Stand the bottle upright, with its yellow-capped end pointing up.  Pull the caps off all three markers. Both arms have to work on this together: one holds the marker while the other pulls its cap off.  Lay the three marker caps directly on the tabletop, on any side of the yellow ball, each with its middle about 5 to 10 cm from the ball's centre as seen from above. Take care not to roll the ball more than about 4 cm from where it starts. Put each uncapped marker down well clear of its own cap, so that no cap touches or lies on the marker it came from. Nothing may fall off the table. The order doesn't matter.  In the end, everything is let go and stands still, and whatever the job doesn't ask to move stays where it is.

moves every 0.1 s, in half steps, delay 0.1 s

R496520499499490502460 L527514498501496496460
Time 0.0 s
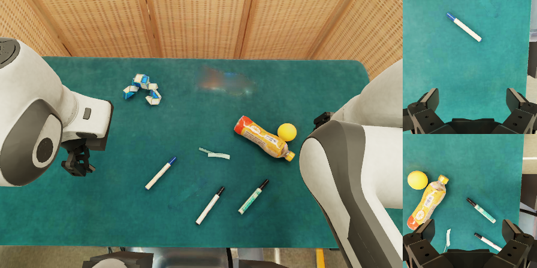C568 R565640290500600501494501400085e556558171 L439644297500600497494497400085e431557181

R490540497498482506460 L554526495502492491460
R488550499497482508460 L566534495503492490460
R490546500498480506467 L561532496502492491466
R487544500498478506477 L561530496503492490475
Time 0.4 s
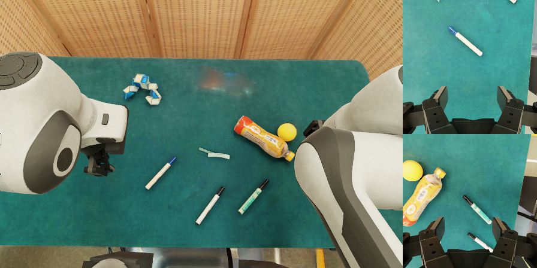C568 R563647289497600498506499400056e558557173 L449649296506600498499499400059e430557181

R486548499500480507487 L566532495503490490484
R493534500499488504500 L545522496502494494493
R493532500499486504500 L542522497500494493500
R488538499498480506500 L553526500502492491500
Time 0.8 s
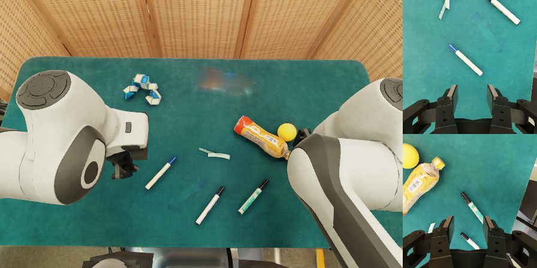C568 R561655289493600497519498402038e560555177 L461655295512599500504500400038e429557182

R487552498497480508500 L568536496503492490500
R492534501499488504500 L545524496502494494500
R492528501499486504500 L541520498502494491500
R488536499500480507500 L552524497502490491500
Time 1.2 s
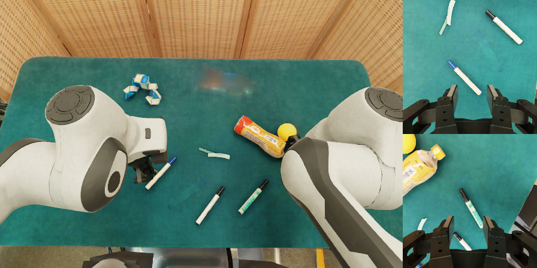C568 R559663288491599494531497405038e562553183 L471660294518598502509500400038e428555186

R487554498497480508500 L570536493503490490500
R493538502499488504500 L545524496502494494500
R492530501499486504500 L541520498502494491500
R488536499500480507500 L552524497500492490500
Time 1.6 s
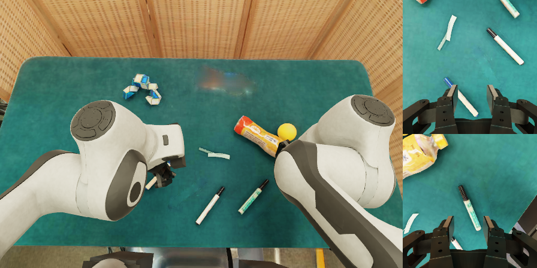C568 R557671288488599491543497410038e563551189 L482665293524597505515501401038e429553191

R487552498497480508500 L570536493503492490500
R492536501499488504500 L546526499502494494500
R492530501499486504500 L541520498502492494500
R488536499498480506500 L552524497502492491500
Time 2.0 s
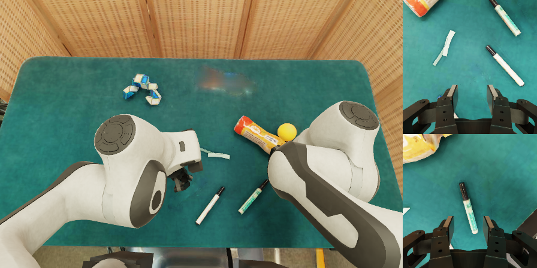C568 R555679287486598488553497415038e564550196 L492671292529596507519501402038e430551197

R488548499497480508500 L566532495503492490500
R493536502499486504500 L546526499502494491500
R493522502499490504500 L532514501500496493500
R493520500499490504500 L531510498499496494500
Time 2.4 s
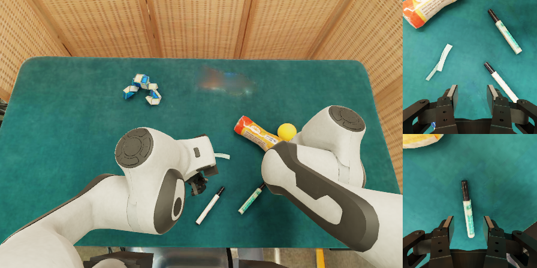C568 R553687287484597485564498423038e564549205 L503676291534594509525501403038e433550206

R494524501499492504500 L531514498501496496500
R498518503499494502500 L524514501
R496512502499494502500 L517510500502498497500
R496510502 L514506501
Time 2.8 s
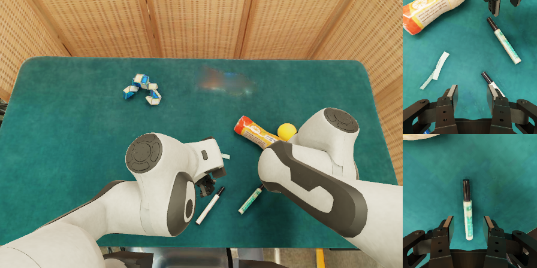C568 R552690286483597483568499427038e563549210 L508678290536593510527500404038e436549211

R497510500500496503500 L513508500501498496500
R497510500500494503500 L514508501
R497512500 L514508501501498498500e517500508
R499510502500496500500 L513506500e516500505
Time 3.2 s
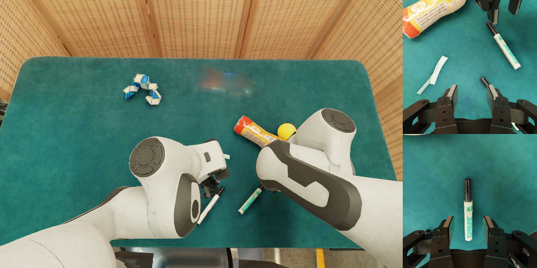C568 R552692286482597482571500430038e563549212 L511679290538592511528500404038e438549214

R499506502 L507502500
hold
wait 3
R506528509
R514554515
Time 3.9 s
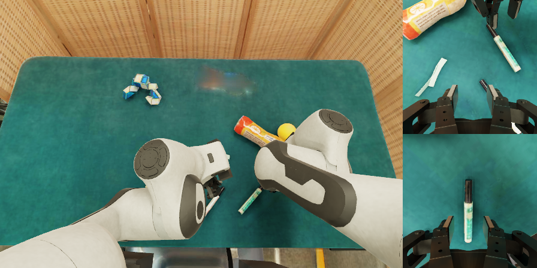C568 R552694286482597481572500431038e562550216 L513680290538592512529500404038e440549215

R516566515
R512554514
R504536511
R502534507
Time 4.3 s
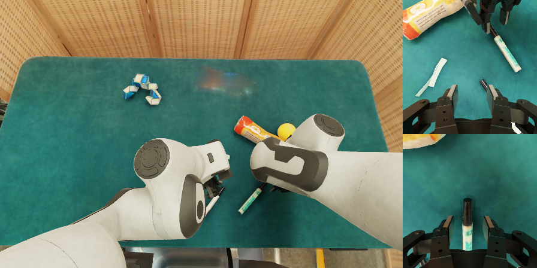C568 R555706289483597481572500431038e558552230 L513680290538592512529500404038e440549215

R500526503
R496518502
R497508500500500500462
R497506500500500500462
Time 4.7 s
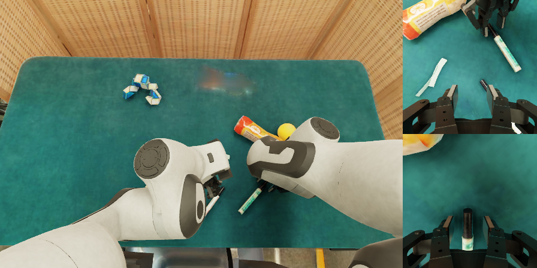C568 R555710289482597481572500431038e556554236 L513680290538592512529500404038e440549215

R499502502500500500466
R499500502502500501476
R498500499500500500485
R500500497499500502486
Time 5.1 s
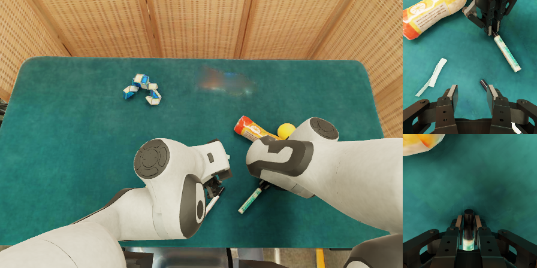C568 R555711290482597481572500431014e556555237 L513680290538592512529500404038e440549215

R498470499500504500486
R496440502500506500490
R496436499
R491442498499514502490
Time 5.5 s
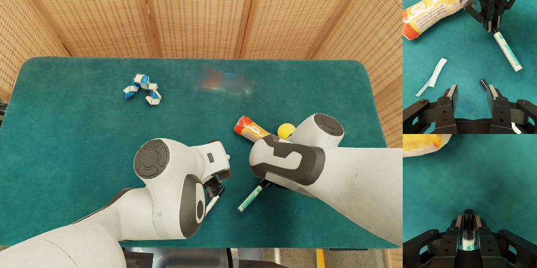C568 R554704290482597482570501429014e558552229 L513680290538592512529500404038e440549215

R488448503498524499490
R485448506500518500490
R478452506498522499490
R474462508498528499490
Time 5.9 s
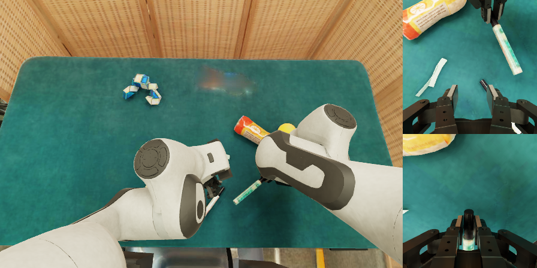C568 R551693292479597485559501419014e562550217 L513680290538592512529500404038e440549215

R480472507500516500490
R476484509500516500490
R474496511497522500490
R466494515500518500490
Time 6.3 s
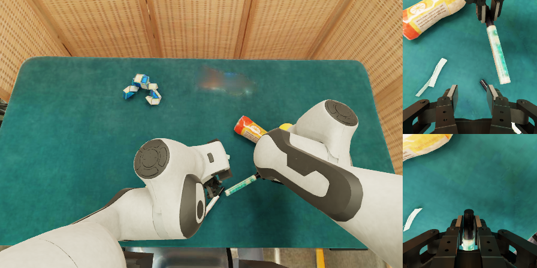C568 R547688293477597488548500412014e562549213 L513680290538592512529500404038e440549215

R478494509500510500490
R487500508500510500490
R487500508500510500490
R484500508500508500490
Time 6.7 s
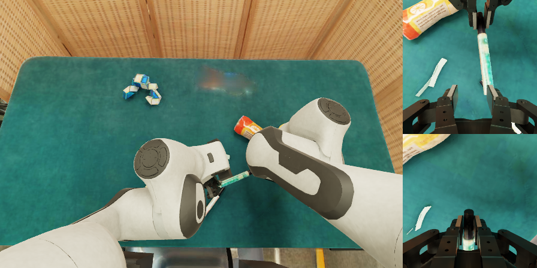C568 R542687296476596490537500407014e561549213 L513680290538592512529500404038e440549215

R485500506500508500490
R487500508500508500490
R485500506501508498490
R485500506500508500490
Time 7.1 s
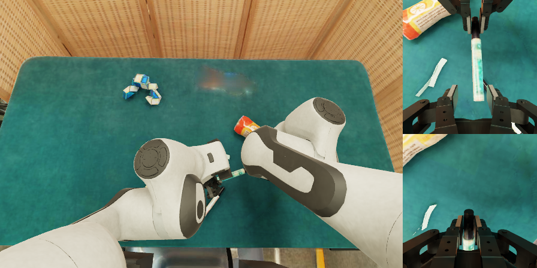C568 R540688297475596492532500405014e561549214 L513680290538592512529500404038e440549215

R493500502
hold
hold
hold
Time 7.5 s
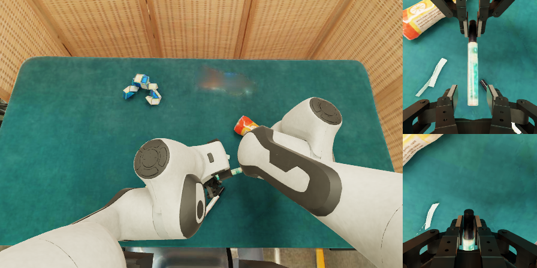C568 R538688298475596492529500404014e560549215 L513680290538592512529500404038e440549215

L506516502
L513530502
L518536503
L516526505
L509514504
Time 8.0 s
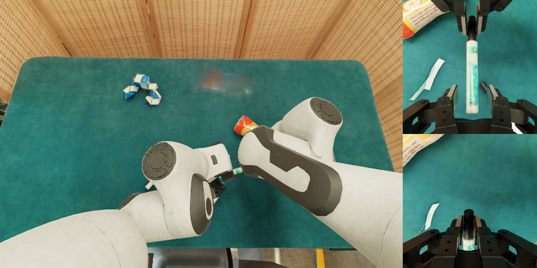C568 R538688298475596492529500404014e560549215 L515686290538592512529500404038e445550221

L506510502
L504506501500500497462
L503502500500500497462
L500502500500500500466
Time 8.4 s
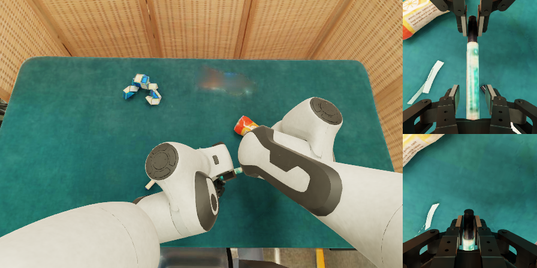C568 R538688298475596492529500404014e560549215 L516688291539591512529500404030e447551224

L501500498500500500475
L500500500500500500484
L500500500500500500484
R506500502 L500500500500500500484
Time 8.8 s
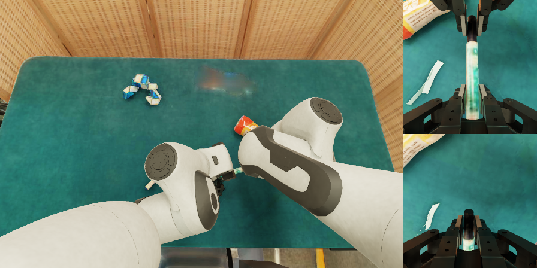C568 R538687298475596493529500404014e560549215 L516688291539591512529500404016e447551225

R515500504
R536500512
R557502518
R572504534 L482506504500504503490
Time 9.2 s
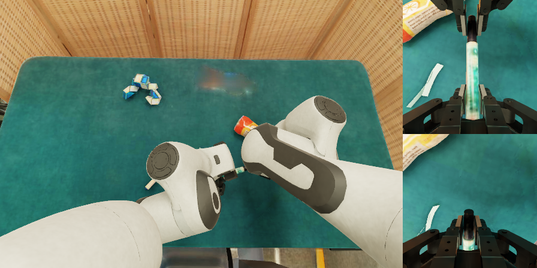C568 R541687299474596492529500404014e561550215 L517688291540591512529500404016e447551225

R567502540 L474508508500510503490
R543498540 L482504514498510499490
R548500539 L485504514498510499490
R556504539 L482506514500512500490
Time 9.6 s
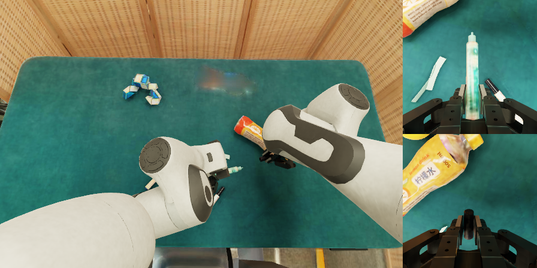C568 R554687306475596493529500404014e561550222 L512689293539592509523500403016e447551226

R561502546 L479508514500514500490
R536502529 L489502512498508499490
R532500527 L492504511498508499490
R542500534 L487508510500512500490
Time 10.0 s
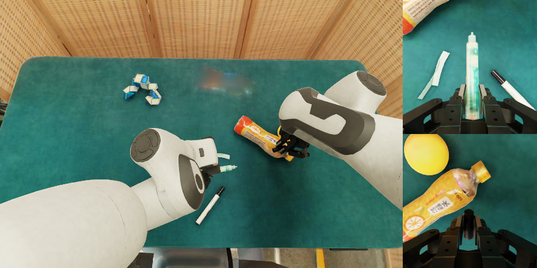C568 R564687313475596492529500404014e561552229 L508691295540592506516500401016e446551228

R562502547 L477512518500512500490
R540504530 L488504513500508497490
R530502527 L493508510500508497490
R539500534 L487518510500510500490
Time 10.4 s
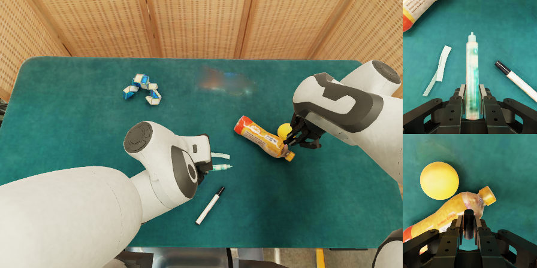C568 R573688320475596492529500404014e562554235 L504693298540591504509500400016e446551230

R564500548 L480526517500512500490
R540504530 L490514513498508499490
R531506528 L497514508498504499490
R539508534501498498490 L496522505500506500490
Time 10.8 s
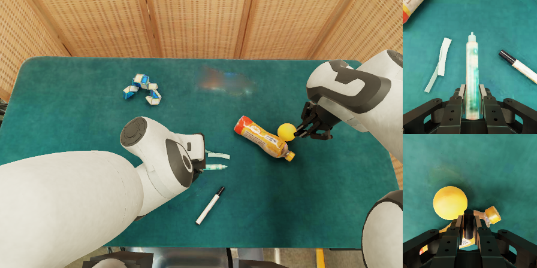C568 R582688327475596492529500404014e563557243 L501697300540591501502500400016e448553235

R564510548 L491532508500506500490
R538508529 L497518510
R522526521499494502490 L504512505
R522546521500488500490 L504518501
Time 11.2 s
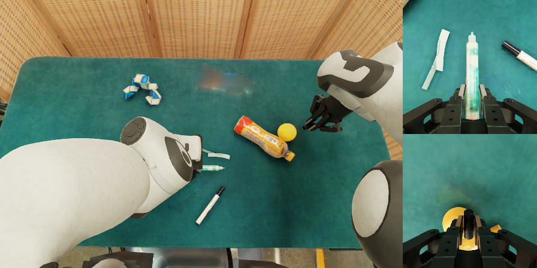C568 R591689333475597492531500405014e565562250 L499702301540592499499499400016e450555240

R539562532500488500490 L502528501
R526536522 L504516505
R506526512502494501490 L506506505
R496528502502492501490 L503508502
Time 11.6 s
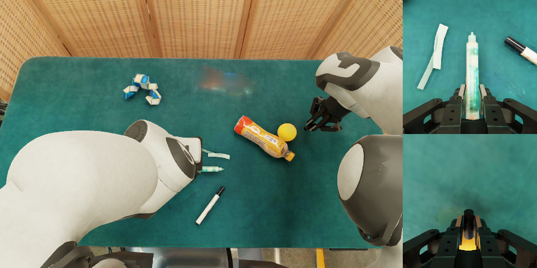C568 R596699337476596490537499407014e567568259 L499706301540592499499499400016e452556244

R502544501500492500490 L503514500
R506540505501494498490 L503512502
R504522508 L505504504
R501516506503496500490 L503504502
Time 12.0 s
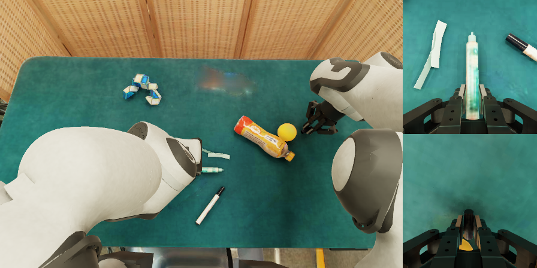C568 R596706337476596488542499409014e567571262 L499709301540592499499499400016e454557246

R502518504 L506504502
R502518504 L506506502
R502518504500498500490 L505504504
R502516504500496500490 L503504502
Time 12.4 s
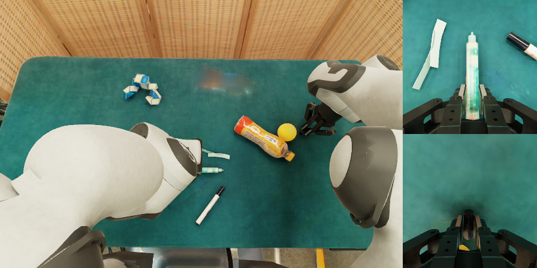C568 R596709337477596488544499410014e567572264 L499710301540592499499499400016e454558247

R502514504 L503504502
R500510503503498500518 L504504501501502498522
R502506504503498500518 L504502501501502498522
R502504501501500498518 L504500501500500500522
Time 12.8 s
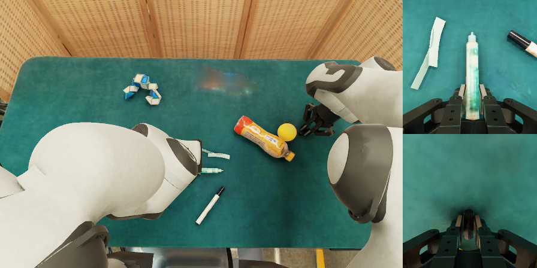C568 R596711337477596488546500411019e567573265 L499711301540592499499500400020e455558248

R502504501500500500509 L505498504500500500514
L505498504500500500505
L504500501
hold
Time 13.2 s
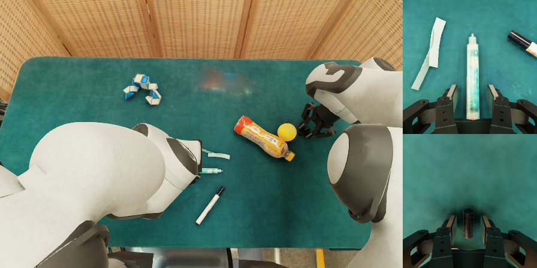C568 R596711337477596488546500411032e568573265 L499711301540592499499500400038e455558248

hold
L503498502
L503498502
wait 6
R500470500501496498500 L500490500
R500440500501492498500 L500482500
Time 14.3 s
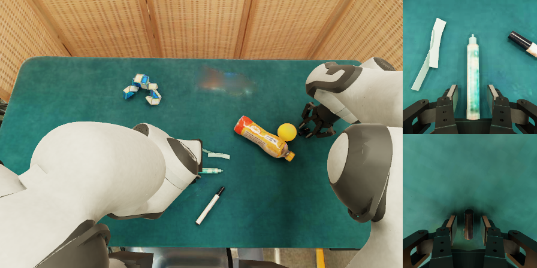C568 R596711337477597488546500411032e568573264 L499711301540591499499500400038e454558248

R498420496500492500500 L501476498
R488426483497492500500 L498476496
R478440473496490499500 L500476497
R467438470498488499500 L498474499
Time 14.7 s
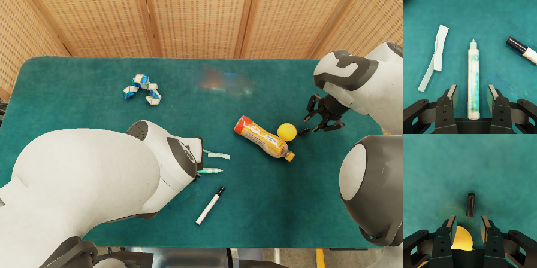C568 R595697337477597487552501415032e567567258 L500706302540591500499500400038e453556244

R480456480498492499500 L500484497
R473476470498494499506 L498484496
R456494459497492500506 L496480495
R435486454500492500500 L497470498
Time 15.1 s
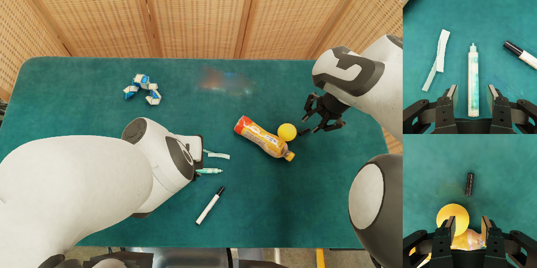C568 R589690333478596485558500418036e565562250 L500702302540591500499500400038e450555241

R458484469 L495480496
R465494466500496497500 L495484496
R456502459498494499500 L494482495
R436498452498492499500 L492472494
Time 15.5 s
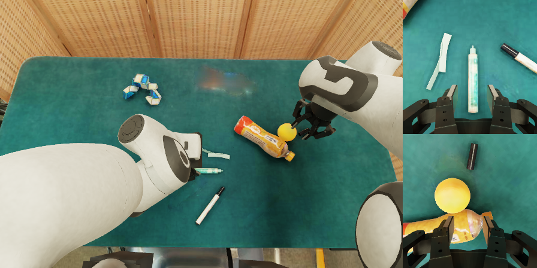C568 R579688326479596484561500421038e563558243 L499698301540592500499500400038e448553236

R458494466 L492480494
R464496468500496500500 L491484496
R456500462500494500500 L489484494
R436500452500492500500 L486476492
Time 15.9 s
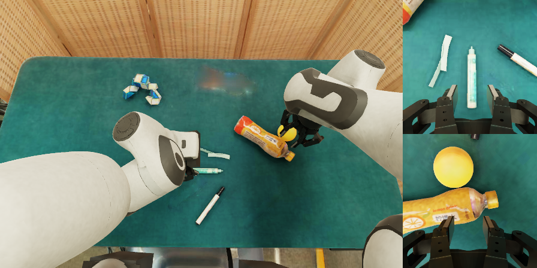C568 R569688319479596483564500424038e561555237 L498694301540592500499500400038e445551232

R456498465 L489482492
R462498467500496497500 L489486494
R456498462500494497500 L486486495
R436498452501492498500 L480480493
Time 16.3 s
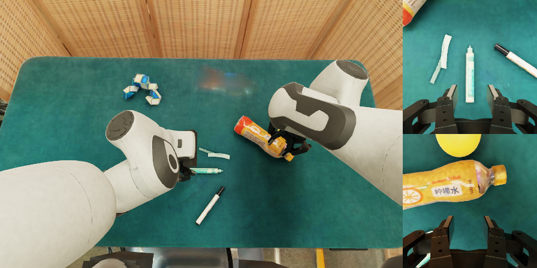C568 R559688312481596482568500426038e560553231 L495690300540592500499500400038e442550227

R458498466 L486484492
R465498466500496500500 L486490492
R453498462497494500500 L484490491
R434498451497492500500 L477484490
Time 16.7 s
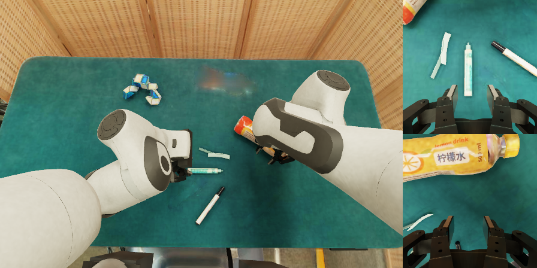C568 R549688305482597482571500430038e559551225 L492688299540592500499500400038e439550223

R456496465 L484486491
R466498469501498498500 L486490492
R455500464500496500500 L483492492
R433500452500492500500 L477488490
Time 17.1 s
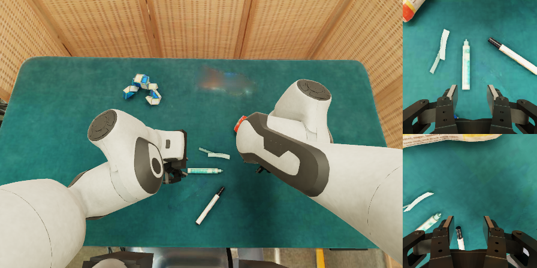C568 R541688300482597481573500432038e558550221 L489685298540592500499500400038e437549219

R455498466 L482490491
R466502469500496500500 L484490491
R458508463500496500500 L483490492
R444510455500494500500 L480488490
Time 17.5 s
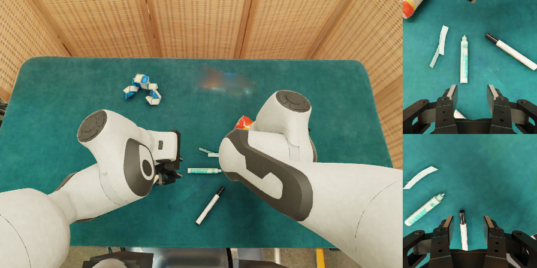C568 R530688293483597480576500435038e557550217 L486683296540592500499500400038e435549215

R456506465 L484490491
R482516481 L490494493
R491526488500498500500 L491494496
R493532490 L491496496
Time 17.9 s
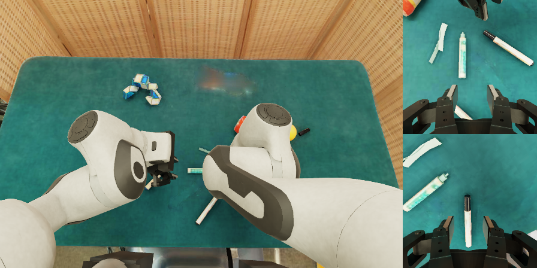C568 R521691286484597480578500438038e555550216 L482681295540592500499500400038e433549210

R492522491 L494496495
R493514492 L496496495
R496514492 L496496495
R496514492 L495496496
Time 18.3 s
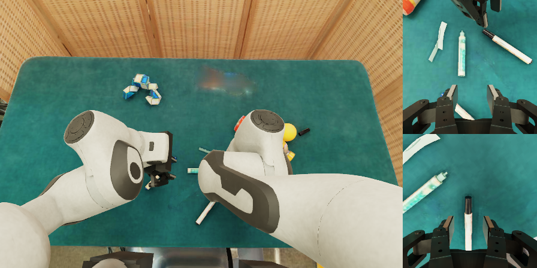C568 R519696285484597480579500438038e553550220 L481681295540592500499500400038e432549209

R496514492 L495498496
R493512492 L495498496
R495510494 L497498498
R499506494 L498498496e507500490
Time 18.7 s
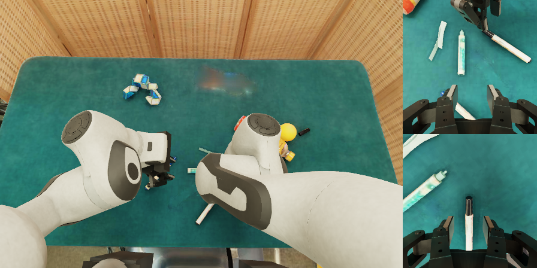C568 R519698285484597480579500438038e552551222 L480680295540592500499500400038e432550208

Le508500493
R501498496
R501498496
R501498496
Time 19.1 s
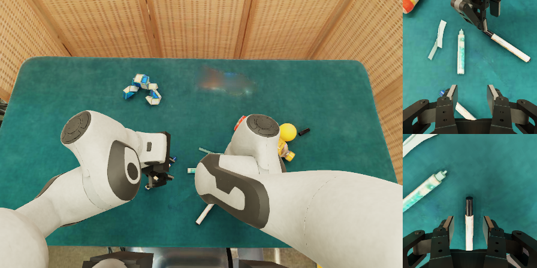C568 R518699285484597480579500438038e552551223 L480680294540592500499500400038e433550207

R501498496
R501498496
R501500496
hold
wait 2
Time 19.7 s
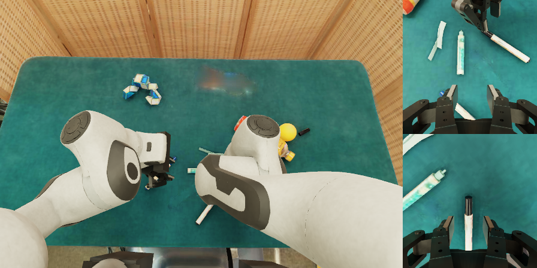C568 R518699284484597480579500438038e552551224 L480680294540591499499500400038e432550207

R500524500
R500550500
R499560502
R498546503
R496524505
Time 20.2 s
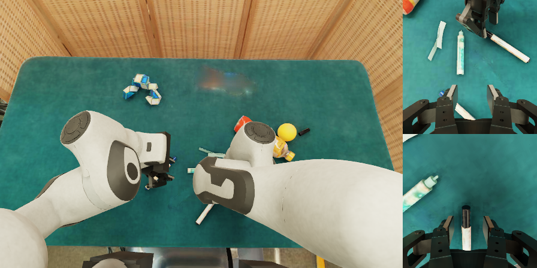C568 R519708284484597479579500438038e548553231 L480680294540591499499500400038e432550207

R499518502
R499514502500498500462
R496508502500498500462
R498502503500500500466
